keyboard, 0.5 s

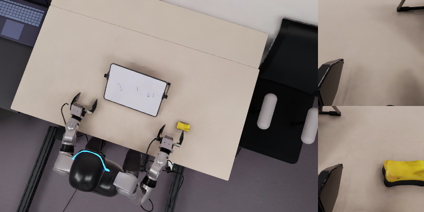R 68 1438 67, 35 30 89, 94 -11 -33, 86. L -360 1468 228, 37 24 90, 92 4 -39, 86. Camera 1499, 0 99 13, 100 0 0

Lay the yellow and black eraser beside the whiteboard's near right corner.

R> d24 r2 s7 k6 q1 j5
